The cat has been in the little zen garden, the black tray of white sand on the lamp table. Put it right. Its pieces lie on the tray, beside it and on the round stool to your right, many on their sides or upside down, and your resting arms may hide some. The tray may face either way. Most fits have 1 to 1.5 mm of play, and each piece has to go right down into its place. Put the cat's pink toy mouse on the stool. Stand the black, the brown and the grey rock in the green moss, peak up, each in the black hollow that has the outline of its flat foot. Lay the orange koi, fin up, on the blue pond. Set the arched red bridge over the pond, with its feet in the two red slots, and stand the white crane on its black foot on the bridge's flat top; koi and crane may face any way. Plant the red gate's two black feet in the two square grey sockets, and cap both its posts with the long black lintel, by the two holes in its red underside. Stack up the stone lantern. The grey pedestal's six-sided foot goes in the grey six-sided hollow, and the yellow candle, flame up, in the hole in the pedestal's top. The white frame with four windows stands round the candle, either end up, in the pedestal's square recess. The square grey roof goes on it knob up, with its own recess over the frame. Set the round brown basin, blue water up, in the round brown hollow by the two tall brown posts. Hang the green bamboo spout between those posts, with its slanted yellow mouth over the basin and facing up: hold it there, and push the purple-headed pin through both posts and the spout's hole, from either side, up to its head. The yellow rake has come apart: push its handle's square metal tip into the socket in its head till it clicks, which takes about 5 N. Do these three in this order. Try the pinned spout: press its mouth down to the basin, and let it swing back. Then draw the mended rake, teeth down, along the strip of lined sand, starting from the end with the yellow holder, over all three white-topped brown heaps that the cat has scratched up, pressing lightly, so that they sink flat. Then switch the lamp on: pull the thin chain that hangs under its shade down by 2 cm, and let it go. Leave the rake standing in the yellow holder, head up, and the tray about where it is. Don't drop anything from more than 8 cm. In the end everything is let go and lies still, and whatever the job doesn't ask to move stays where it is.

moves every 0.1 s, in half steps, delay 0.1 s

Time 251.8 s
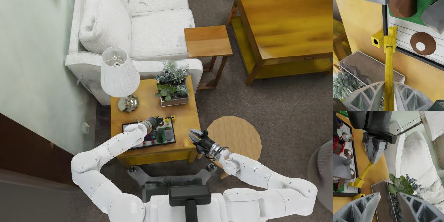C566 R534805353429526566518416552029e633736262 L489831383542569559420559487011e417735287

L500512500
L490508497
L478506493
L460506490
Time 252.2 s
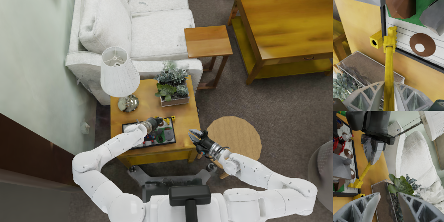C566 R534805353429526566518416552029e633736262 L489832383542568559421560488011e418735287

L448506489
L441506489
L440506491
L440506491
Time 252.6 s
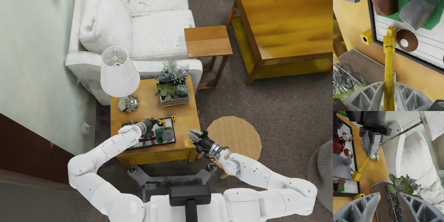C566 R534805353429526566518416552029e633736262 L482832382543568559421560488010e415734284

L440504491
L438504489
L440504491
L440504491
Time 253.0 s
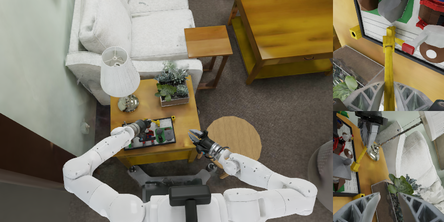C566 R534805353429526566518416552029e633736262 L473832380543568559421560488010e412732280

L440504491
L439504492e486500475
L440504491e486502475
L440506491
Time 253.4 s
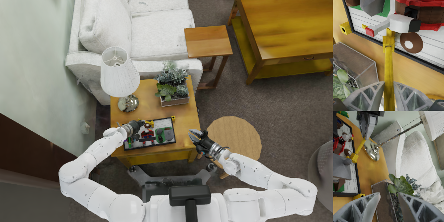C566 R534805353429526566518416552029e633736262 L463832379543568559421560489010e409731277

L443504490
L440504491
L439504488
L441504489
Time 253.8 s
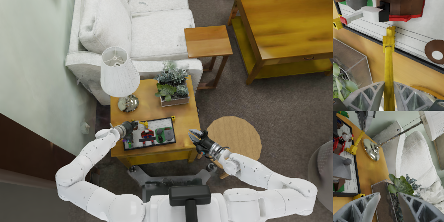C566 R534805353429526566518416552029e633736262 L453832377543568559421560488010e407730273

L441504489
L443504490
L444504489
L442504487
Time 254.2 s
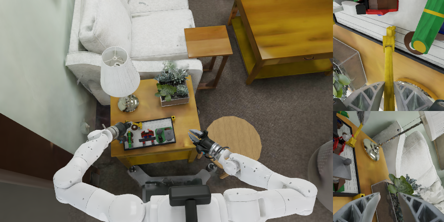C566 R534805353429526566518416552029e633736262 L443832376543568559421560488010e406729271

L441504489
L460504493
L463504493
L465504490
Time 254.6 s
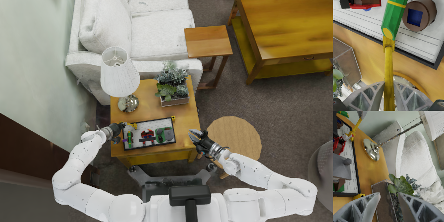C566 R534805353429526566518416552029e633736262 L434832374543568559421560488010e405729270

L460504490
L475504494
L478504493
L479504492
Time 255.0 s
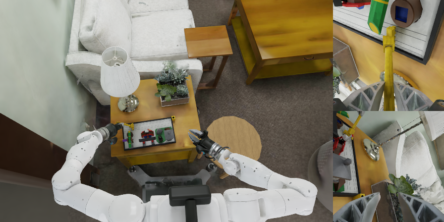C566 R534805353429526566518416552029e633736262 L430832374543568559421560488010e405729269

L476506492
L476506492
L478504493
L478504493
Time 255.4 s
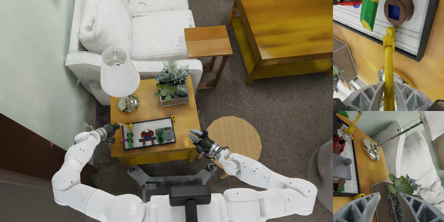C566 R534805353429526566518416552029e633736262 L427832373543568560421560488010e405729269

L482504494
L489506495
L495506494
L496504495
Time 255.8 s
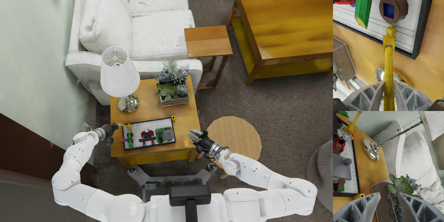C566 R534805353429526566518416552029e633736262 L425832373542568560421560488010e405729269

L496504495
L495504496
L494504495
L494504495
L495504496
L495504496
L495504496
L495504496
L495504496
L495504496
R473500503511494495500 L496494495
R445498507522488494500 L496484495
R405492512534484490500 L498460499
R379490516543480489500 L502438504
R365484515544476490500 L526440505509498484491
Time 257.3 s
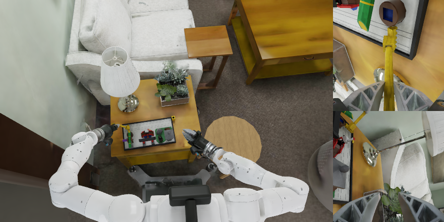C566 R522805354425520563506407536029e628744266 L424829371541570558420558486010e403727267

R367486519545478489500 L550454499511496471491
R380484518545478489500 L579466484514498458491
R391484514545478489500 L597462477518498449491
R421486514537482490500 L607462469516496445491
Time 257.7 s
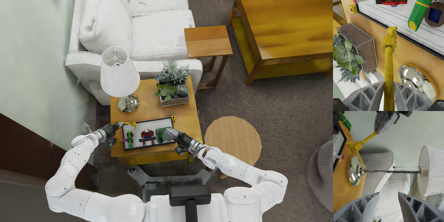C566 R499804356417509555493400505029e616757274 L435819370554553565436576491010e402726263

R440486511530484492500 L611464467516498445491
R468490506517492497500 L614462470517498443491
R485496504 L611464470517498443491
R493498500 L597470472516498445491e528570508
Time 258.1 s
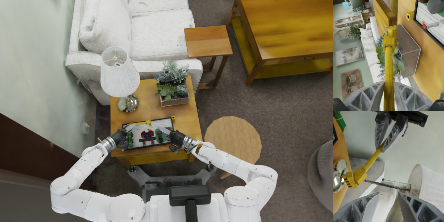C566 R489803358413503549489401487029e609760280 L456810365567520571471596501010e404733263

R497500500 L584474477516498445491e539582511
L557482483513498452491
L545490486510498463491
L521494495507498480491
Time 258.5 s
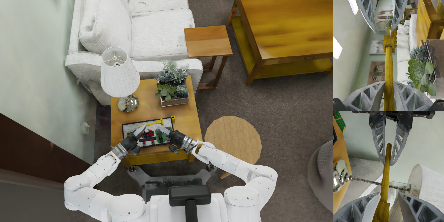C566 R489803358413503549489401487029e609760280 L471805360568488572506599511010e410746265

L510498500503500492491
L499494504
L500492503
L500492503
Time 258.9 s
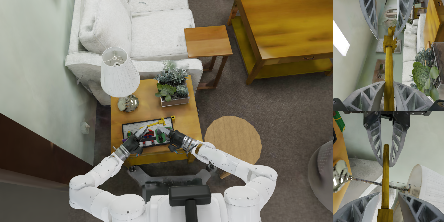C566 R489803358413503549489401487029e609761280 L472806360567483572511599512010e413750266

L500492503
L502492504
L502490504
L502490504
L500492503
L500492503
L500492503
L500492503
R481506509 L500492503
R463510517498502499500 L500492503
R456506520 L500494503
R459498519 L502496501
R472498514 L502496501
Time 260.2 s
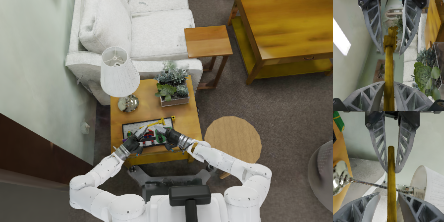C566 R484804361413504549488401488029e604763282 L472805360567483572512598513010e413750266

R480498507
R490500503
hold
R500502500500500500471
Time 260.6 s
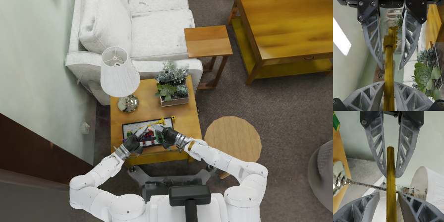C566 R480804363413504549489401487029e601764284 L473805360567482572512598513010e413750266

R500502500500500500471
R500502500500500500485
R500504500498500499490
R501504498498500499490
